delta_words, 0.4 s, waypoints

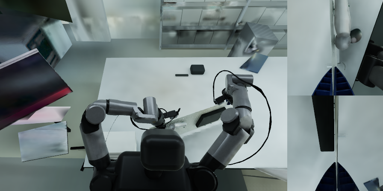R 564 935 568, 22 97 8, -34 0 94, 1. L 106 940 406, 32 94 11, 33 0 -94, 1. Camera 1306, -2 83 56, 100 2 0

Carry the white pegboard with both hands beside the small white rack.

R right 2 near 5 cw 4 close 1 L left 6 away 22 cw 4 close 1
